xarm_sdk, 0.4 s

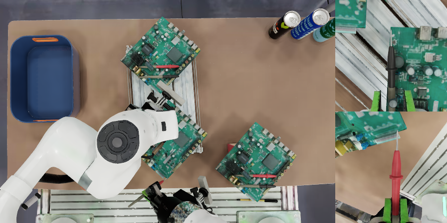R 243 54 154, 9 52 -85, -91 -30 -29, 11. L 457 45 125, 10 -9 -99, -63 -78 1, 24. Camera 455 0 846, 4 -1 -100, -1 -100 1
right.set_servo_cartesian([242.6, 53.7, 154.2, -161.2, 26.6, -63.0])
right.set_gripper_position(107)
left.set_servo_cartesian([456.9, 45.4, 124.9, 179.7, -8.0, -39.0])
left.set_gripper_position(246)

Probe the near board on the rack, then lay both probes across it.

right.set_servo_cartesian([242.6, 53.7, 154.3, -161.2, 26.7, -63.0])
right.set_gripper_position(4)
left.set_servo_cartesian([457.7, 45.9, 109.2, 180.2, -8.0, -39.6])
